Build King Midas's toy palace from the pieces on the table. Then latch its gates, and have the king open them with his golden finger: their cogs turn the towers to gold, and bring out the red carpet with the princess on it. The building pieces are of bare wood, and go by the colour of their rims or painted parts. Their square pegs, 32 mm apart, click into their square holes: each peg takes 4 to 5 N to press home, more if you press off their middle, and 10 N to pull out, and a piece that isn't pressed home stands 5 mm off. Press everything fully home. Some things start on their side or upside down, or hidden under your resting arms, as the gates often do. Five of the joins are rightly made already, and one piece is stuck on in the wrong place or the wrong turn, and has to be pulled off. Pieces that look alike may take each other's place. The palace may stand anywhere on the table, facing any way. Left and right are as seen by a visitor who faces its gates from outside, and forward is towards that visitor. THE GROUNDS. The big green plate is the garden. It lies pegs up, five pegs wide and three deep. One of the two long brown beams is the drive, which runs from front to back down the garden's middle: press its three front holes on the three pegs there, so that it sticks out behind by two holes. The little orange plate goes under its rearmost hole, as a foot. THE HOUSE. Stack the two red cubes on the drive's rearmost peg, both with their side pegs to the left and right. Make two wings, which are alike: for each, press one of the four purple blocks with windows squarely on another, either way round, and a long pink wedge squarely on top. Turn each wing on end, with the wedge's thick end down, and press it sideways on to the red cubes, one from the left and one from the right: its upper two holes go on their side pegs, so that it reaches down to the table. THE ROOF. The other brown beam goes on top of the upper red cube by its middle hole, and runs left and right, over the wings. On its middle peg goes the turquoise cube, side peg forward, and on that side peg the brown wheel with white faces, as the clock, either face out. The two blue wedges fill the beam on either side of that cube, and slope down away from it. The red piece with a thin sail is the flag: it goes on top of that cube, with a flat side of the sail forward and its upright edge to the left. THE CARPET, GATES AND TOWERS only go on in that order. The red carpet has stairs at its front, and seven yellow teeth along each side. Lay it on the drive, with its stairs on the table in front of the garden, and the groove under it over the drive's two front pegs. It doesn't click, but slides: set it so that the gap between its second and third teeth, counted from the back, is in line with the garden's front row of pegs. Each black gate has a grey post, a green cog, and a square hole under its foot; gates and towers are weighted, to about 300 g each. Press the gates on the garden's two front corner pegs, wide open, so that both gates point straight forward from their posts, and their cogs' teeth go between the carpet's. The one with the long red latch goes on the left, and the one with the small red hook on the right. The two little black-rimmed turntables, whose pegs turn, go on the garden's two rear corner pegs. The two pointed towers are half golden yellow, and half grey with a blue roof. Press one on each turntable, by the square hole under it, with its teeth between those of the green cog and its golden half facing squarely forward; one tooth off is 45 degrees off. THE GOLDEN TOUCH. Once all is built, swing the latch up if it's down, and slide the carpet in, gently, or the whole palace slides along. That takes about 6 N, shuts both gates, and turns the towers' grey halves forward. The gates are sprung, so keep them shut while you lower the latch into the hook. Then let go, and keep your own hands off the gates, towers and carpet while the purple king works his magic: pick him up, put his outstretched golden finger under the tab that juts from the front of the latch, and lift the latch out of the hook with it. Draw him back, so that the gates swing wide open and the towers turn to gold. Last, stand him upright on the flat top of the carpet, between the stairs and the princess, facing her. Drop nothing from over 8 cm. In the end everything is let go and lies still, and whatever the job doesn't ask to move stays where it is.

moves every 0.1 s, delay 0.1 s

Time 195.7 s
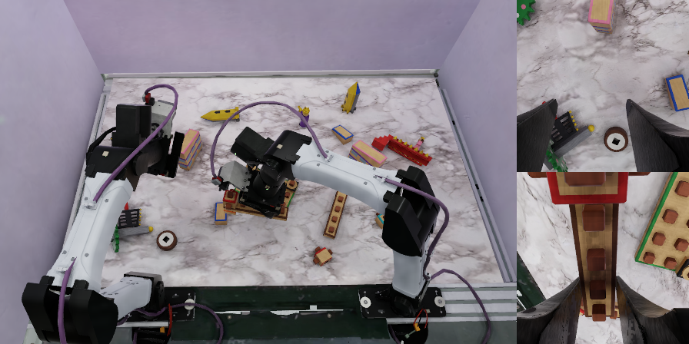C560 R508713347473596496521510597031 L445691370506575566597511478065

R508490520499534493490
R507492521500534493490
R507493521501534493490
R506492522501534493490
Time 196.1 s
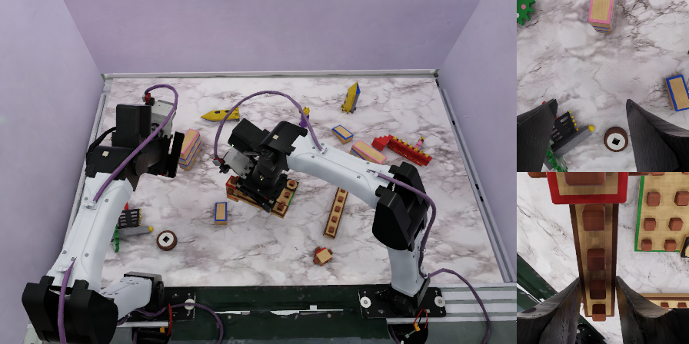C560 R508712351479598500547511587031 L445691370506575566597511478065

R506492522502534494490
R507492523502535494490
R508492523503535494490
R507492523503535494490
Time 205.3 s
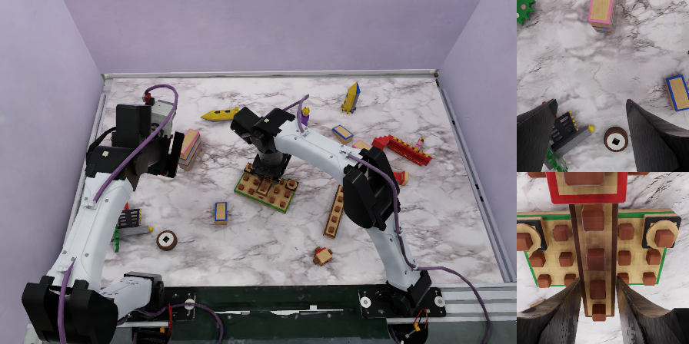C560 R510726376510597522591500458031 L446691370506575566597511478065

R497510501
R498510499
R499510499
R499510499
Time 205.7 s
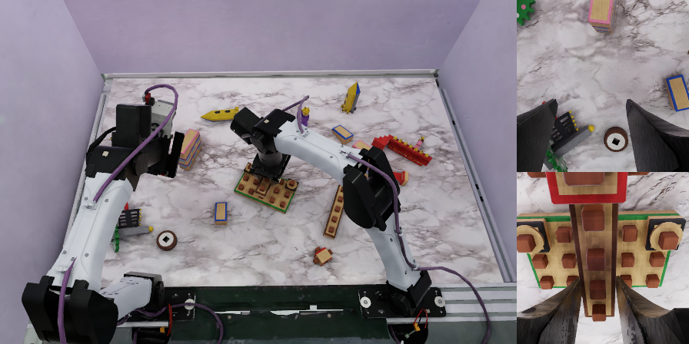C560 R510726376509597523591501458031 L446691370506575566597511478065

R499511499
R499511498
R499510499
R499510498
R499511498
R499511498
R499511498
R499511498
R500511498
R500509498
R499507499
R498505499
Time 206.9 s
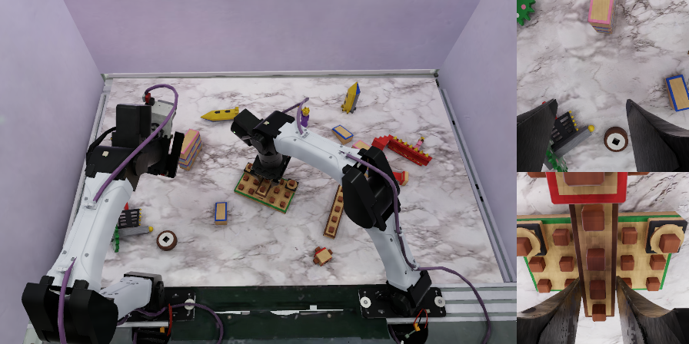C560 R510728376510597523591501458031 L446691370506575566597511478065

R499504499
R499504499
R499505499
R499504499
R499504499
R499504499
R499504499
R499504499
R498504499
R498504500
R497504500500499501490
R497504500
R498504500
R499504499
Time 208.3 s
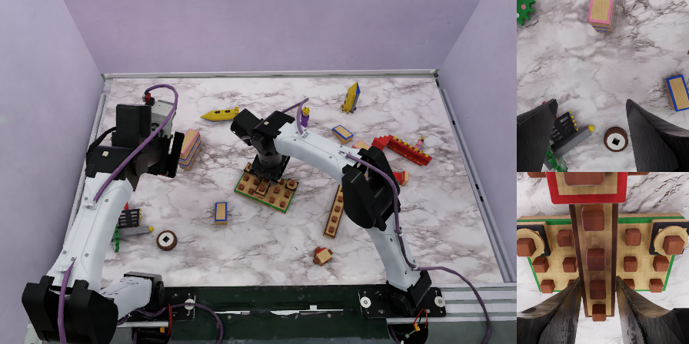C560 R509728376509597524591502458031 L446691370506575566597511478065

R499504498
R500503498
R500503498
R500503498
R500503498
R500503498
R500503498
R500503498
R500503498
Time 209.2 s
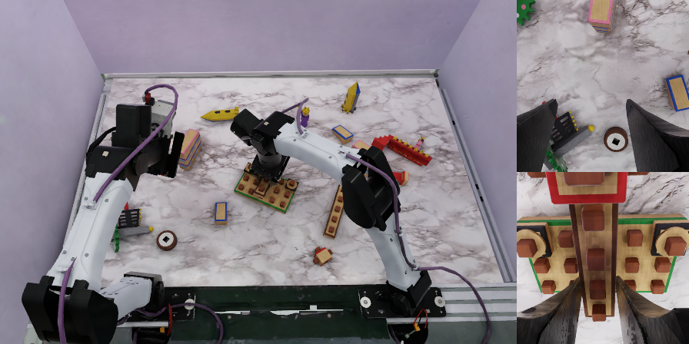C560 R509728377509597524591502458031 L446691370506575566597511478065

R500502498
R499502499
R499501499
hold
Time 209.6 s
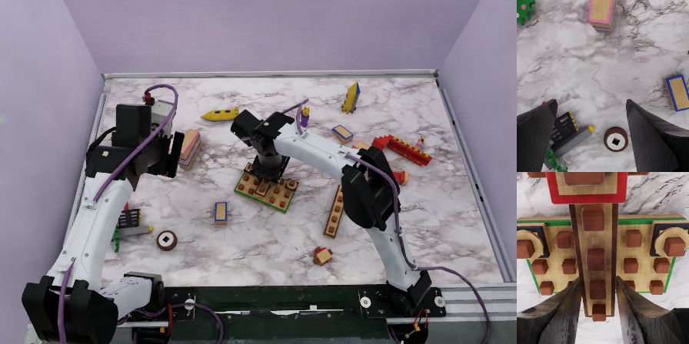C560 R509729376509597523591502458031 L446691370506575566597511478065

hold
hold
hold
hold
R499501499
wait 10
R500503499
R500506499499500499490
R501507499
R501507499
R501509499498500498490
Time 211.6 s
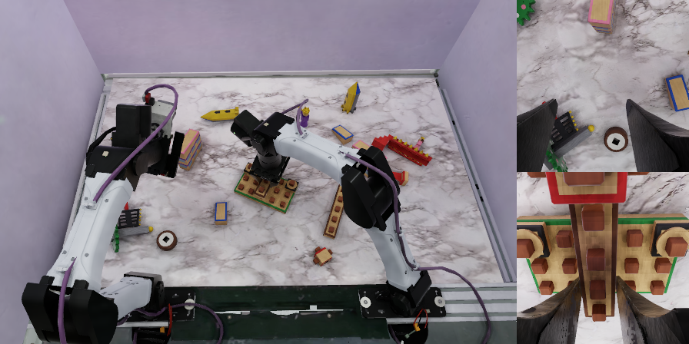C560 R509729376508597523591502458031 L446691370506575566597511478065

R501511498498500497490
R502512498497500497490
R502514498497500497490
R502511499498500498490
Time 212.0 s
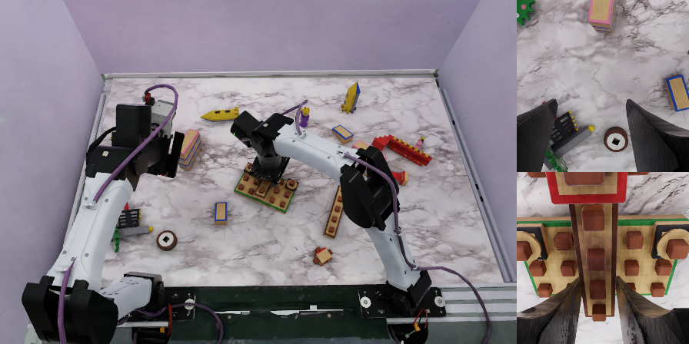C560 R509730376509597523591501458031 L446691370506575566597511478065

R501508499
R501507499
R501507499
R501507499
R501507499
R501507499
R501507499
R501507499
